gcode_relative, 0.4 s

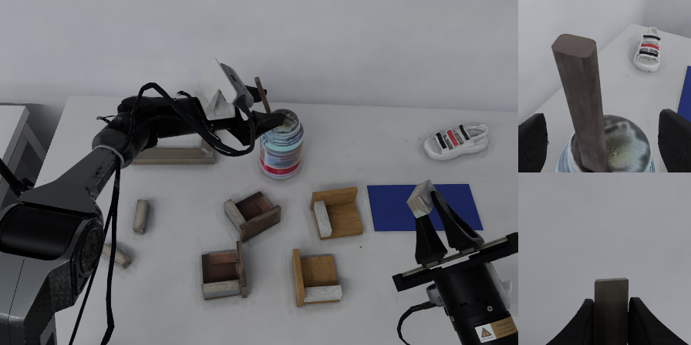R 271 -145 299, 92 34 22, -9 70 -70, 16. L 525 55 174, 44 -85 -29, -87 -48 7, 60. Camera -5 38 762, 56 3 -83, 6 -100 0

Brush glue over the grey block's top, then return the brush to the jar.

T1 G91 G1 X0.0 Y0.1 Z1.9 A0.3 B-0.2 C-0.2 S0.0
T2 G91 G1 X0.6 Y0.4 Z0.0 A-0.1 B0.0 C-0.1 S0.0
